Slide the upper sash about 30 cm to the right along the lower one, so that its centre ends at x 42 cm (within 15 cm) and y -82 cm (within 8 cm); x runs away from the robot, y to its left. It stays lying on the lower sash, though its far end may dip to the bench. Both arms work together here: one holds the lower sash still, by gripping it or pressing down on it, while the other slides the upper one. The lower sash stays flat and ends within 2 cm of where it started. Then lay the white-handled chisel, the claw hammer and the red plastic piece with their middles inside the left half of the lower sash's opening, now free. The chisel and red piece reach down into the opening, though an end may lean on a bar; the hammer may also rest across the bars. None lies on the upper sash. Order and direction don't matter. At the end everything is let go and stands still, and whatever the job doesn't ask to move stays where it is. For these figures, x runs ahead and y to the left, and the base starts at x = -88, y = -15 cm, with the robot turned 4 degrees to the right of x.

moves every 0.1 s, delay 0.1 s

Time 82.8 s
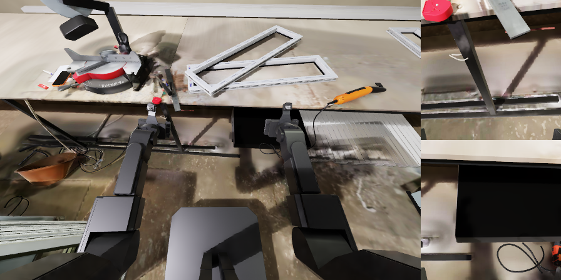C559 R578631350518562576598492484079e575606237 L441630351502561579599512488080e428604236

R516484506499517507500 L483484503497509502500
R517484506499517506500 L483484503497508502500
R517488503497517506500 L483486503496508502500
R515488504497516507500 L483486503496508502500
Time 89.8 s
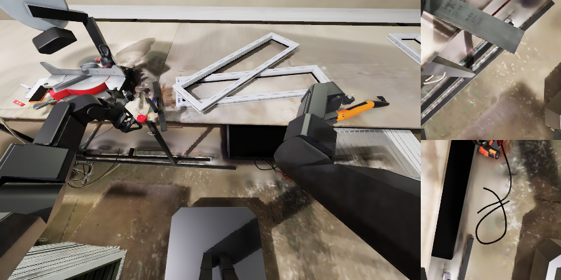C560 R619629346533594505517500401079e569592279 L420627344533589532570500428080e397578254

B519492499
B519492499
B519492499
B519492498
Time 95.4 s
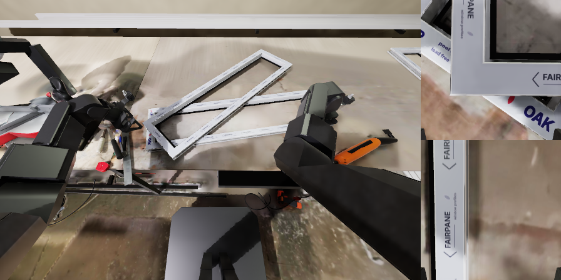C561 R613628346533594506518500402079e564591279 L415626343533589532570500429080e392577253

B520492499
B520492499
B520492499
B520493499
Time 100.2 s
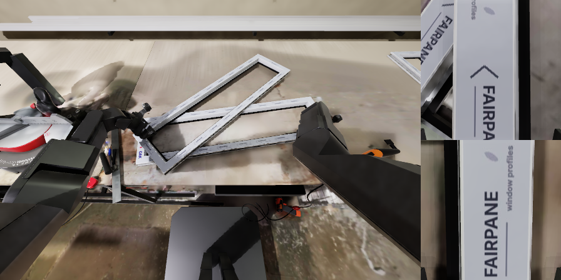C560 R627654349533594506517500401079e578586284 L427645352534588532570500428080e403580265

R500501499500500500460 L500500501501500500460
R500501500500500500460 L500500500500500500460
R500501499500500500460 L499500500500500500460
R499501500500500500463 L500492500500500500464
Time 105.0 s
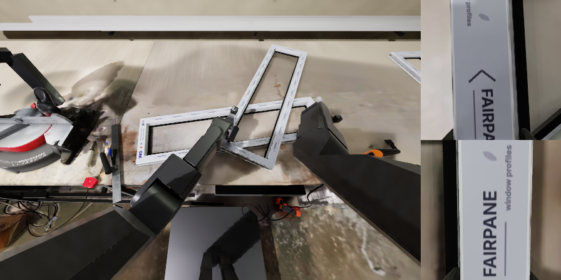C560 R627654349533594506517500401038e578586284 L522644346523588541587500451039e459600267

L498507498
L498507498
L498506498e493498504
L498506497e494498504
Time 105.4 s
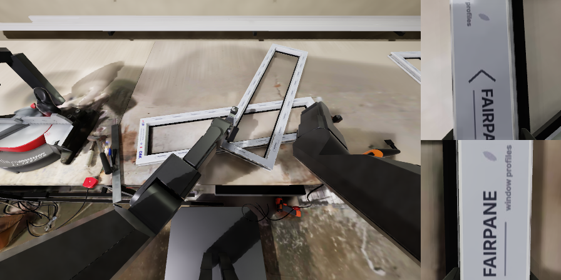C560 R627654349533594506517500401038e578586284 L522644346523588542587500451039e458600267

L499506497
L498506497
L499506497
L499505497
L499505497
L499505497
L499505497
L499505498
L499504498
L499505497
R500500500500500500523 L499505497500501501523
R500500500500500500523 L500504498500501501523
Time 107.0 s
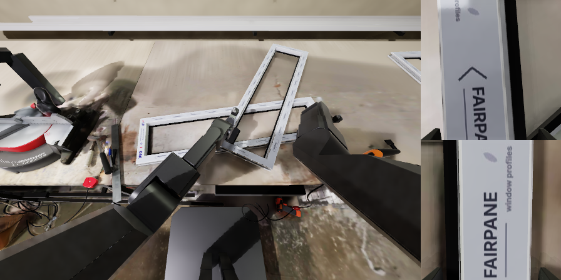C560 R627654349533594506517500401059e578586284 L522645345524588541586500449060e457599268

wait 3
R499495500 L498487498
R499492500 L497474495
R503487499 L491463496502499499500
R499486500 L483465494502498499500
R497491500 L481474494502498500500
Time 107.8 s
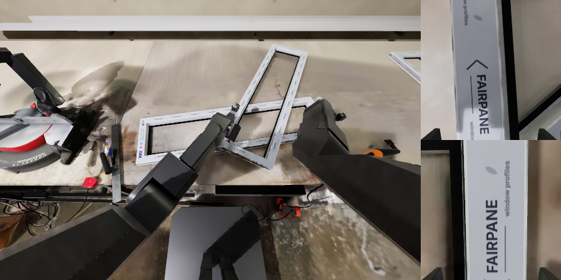C560 R628649350532595507516502401059e578586284 L521636343523589539586500449060e455599267

R497495496 L472485495502495500500e476502493
R497496494 L465491495501492499500e474502491
R498494496 L457496493500492501500
R498497497 L474499493499495500500
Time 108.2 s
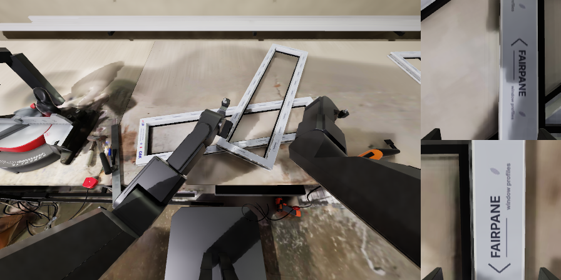C560 R628645350532594507516502401059e576587284 L508630341519589542591501458060e447600264

R497496497 L476497495500494500500
R496496496 L468495496500492500500
R496494497 L457497494500491500500
R497497497 L468500496500494501500
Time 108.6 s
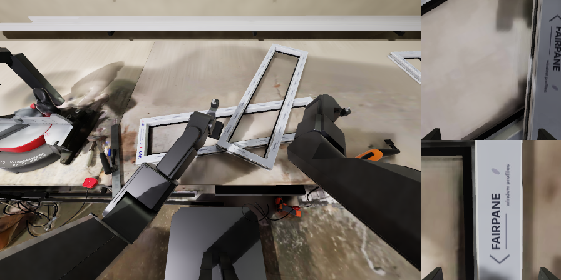C560 R627642350532594507516502401059e575588284 L497628339516589543594500466060e441601260

R498497497 L471499496500494500500
R496496496 L468497495500493500500
R497494496 L457497493500491500500
R497497497 L469499495500494501500
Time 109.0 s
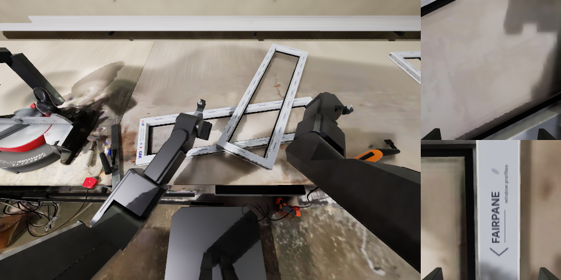C560 R627639350532594507516502401059e575588283 L488628338513589544596499473060e436601256

R497497497 L472498496500494500500e481497493
R495496496 L468497495500493500500e479496492
R496494496 L457497494500492502500
R497497497 L471499494500494501500
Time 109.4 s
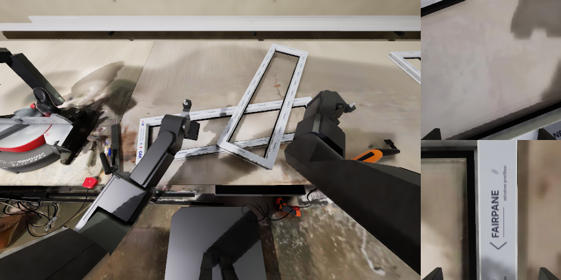C560 R627636350532594507516502401059e574588283 L476627336509589544598499482060e429600252

R497497496 L474498495500494500500
R496496495 L467497494500493500500
R497494496 L456497493499491501500
R497497496 L469499494499494501500e479493492
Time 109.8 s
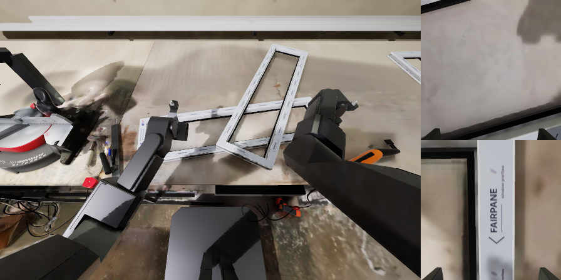C560 R626633349532594507516502401059e574589283 L465626334505590544600499491060e424599248

R497497496 L473497496500494500500e481493494
R496497494 L467496495501494502500
R497495493 L460496493500492501500
R498497495 L471498494499494501500
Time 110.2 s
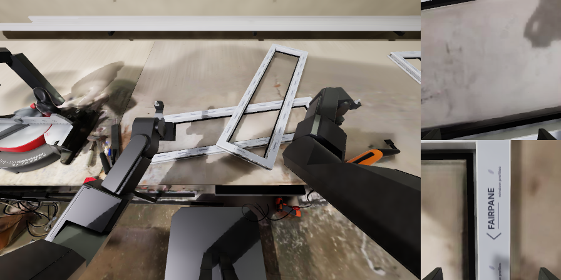C560 R626630348532594507516502401059e573590282 L451625332500590543600499502060e416597244

R498497494 L471497496500494501500
R497496492 L468496495501493500500
R499494491 L457497493500491501500e474487489
R499497493 L469498494500494502500e478487494
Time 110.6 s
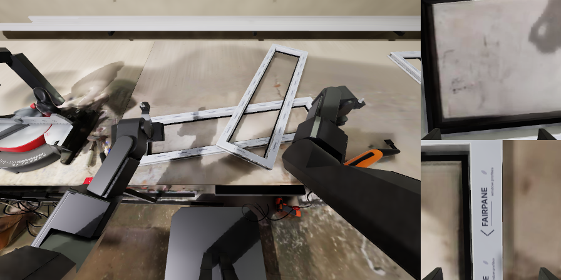C560 R626628347532594507516502401059e573590280 L442625330497590543599498510060e412595241

R499497493 L470496496500495503500
R499497490 L470497494500494500500
R501496488 L461497492499492500500
R500498491 L467496494500493502500
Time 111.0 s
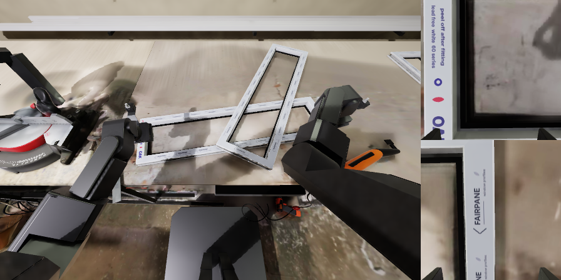C560 R627626344532594507516502401059e573592279 L431624329494591542598499518060e405591238

R501497492e490505497 L471497496500493502500e483488495
R501497490e488505496 L468499494499493501500e481486494
R498499488 L456497492499493503500
R500498492 L471499494499494501500
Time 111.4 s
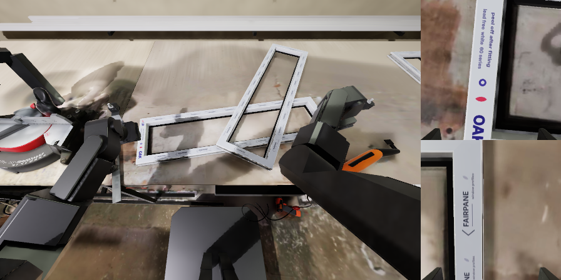C560 R628623342533594507517502401059e571593277 L417621327489590541596499528060e399587235

R502500488 L471501493499493501500
R502500486e490505495 L465500493499492501500
R504499484e488505495 L454499491498490502500e481483491
R499501490 L467499494499493502500e483484495
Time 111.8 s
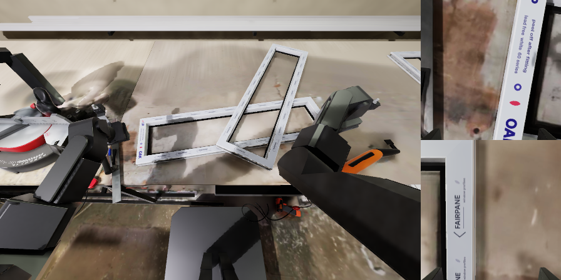C560 R629622338534594506517501402059e570594276 L408621325486591539593499536060e396584233

R499499491 L468498495499495503500
R501499488 L467500493499493500500
R503499484e489504496 L455499491498490501500
R502501487e486502499 L466498493499493502500
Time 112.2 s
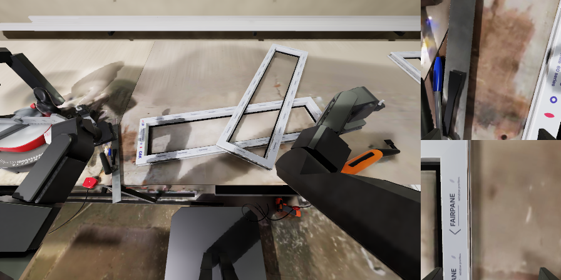C560 R631620335534594506518500402059e568595275 L395620323482591537589500546060e391579231

R498500490 L469500494499494502500
R499497492 L468504493499493500500e491490496
R503495490 L461503493498492501500e489488497
R503497490e488500501 L465500494498493503500
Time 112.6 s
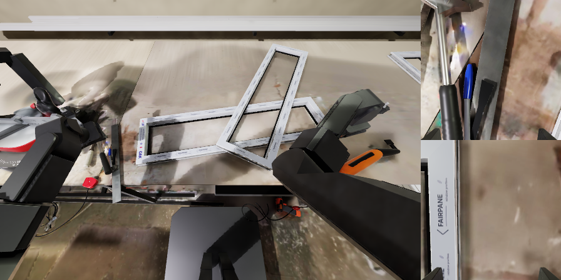C560 R631619333533594508517502402059e565596275 L384620322479591534585500553060e389577230

R503500488e486500502 L477506498499496501500
R497501492 L485511502
R498495497 L485511502
R501494497 L489509502
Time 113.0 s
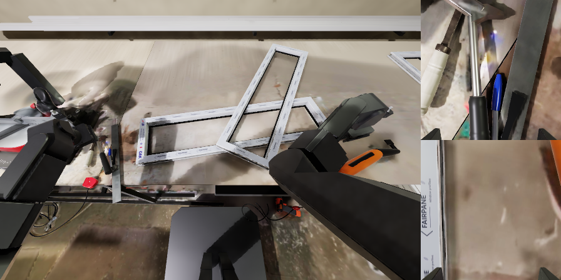C560 R632620329533594506517500401059e562596275 L378624321477592532584502555060e387575229

R501496496e489497506 L491505504
R500498496e487496508 L494501504
R496498500 L495502505
R498496501 L496503506
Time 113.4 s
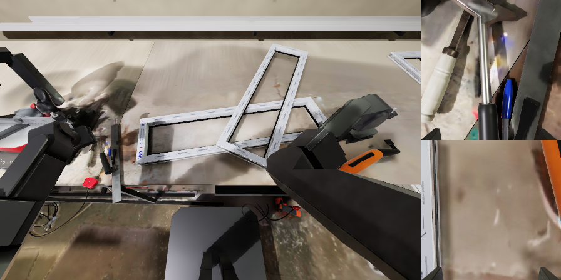C560 R632619327533594505517500401059e560595276 L375626321476592532583503555060e387575230

R500496498 L497505505
R500496498e490495507 L500507504
R500497498e490495507 L502505504
R496498502 L503503503
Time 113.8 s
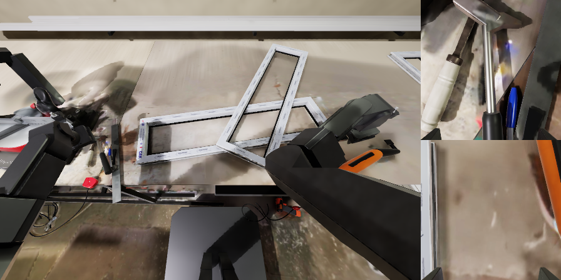C560 R633619326534594505517499401059e559595276 L373627322475591532583503556060e387575231

R498497503 L503501503
R499498502 L502501503
R498498502 L503501503
R498498502 L502501503
R499498502 L502501502
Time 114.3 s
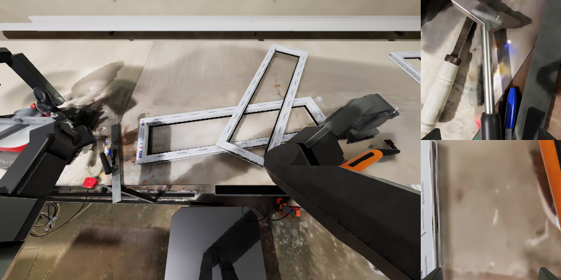C560 R632618326533594505517500401059e557594277 L374628322476591532583502556060e388576231

hold
hold
hold
hold
L497512504501498500475
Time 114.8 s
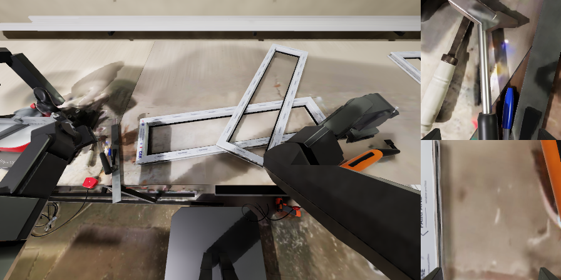C560 R632618327533594506517500401059e557594278 L374628323476592532583502556060e389577232

L494523507501497500475
L492534506499495499486
L490535504498495499500
L491530503498496499500
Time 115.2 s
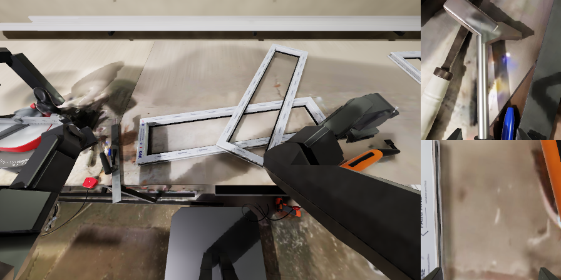C560 R632618327533594506517500401059e557594278 L371637327474591534580500560034e392580235

L493525502
L494521502
L496517501
L497512500
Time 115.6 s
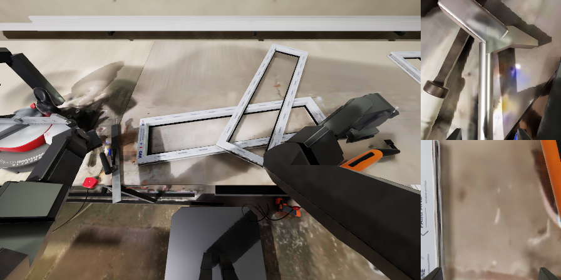C560 R632618327533594506517500401059e557594278 L369645328474591533579500561034e394581239

L498510500
L498509501
L499509501
L499509501
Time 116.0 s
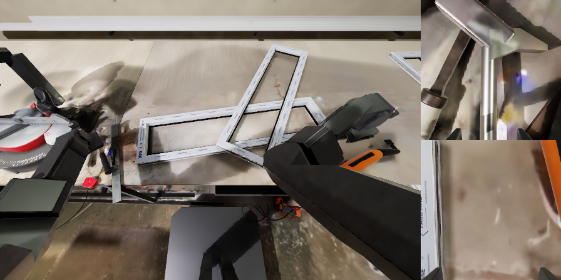C560 R632618327533594506517500401059e557594278 L368648329474591533579500561034e395582241

L500506501
L499506500
L499506501
L500506500
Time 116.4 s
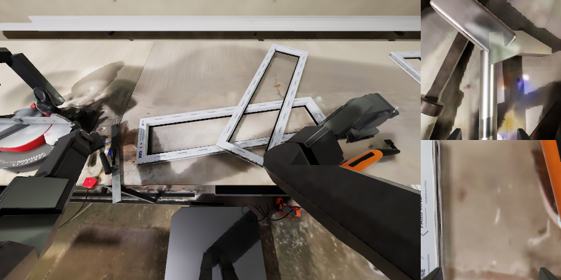C560 R632618327533594506517500401059e557594278 L367650330474591532579501561034e395582243

L501503500
hold
hold
hold
L500501499500501500466
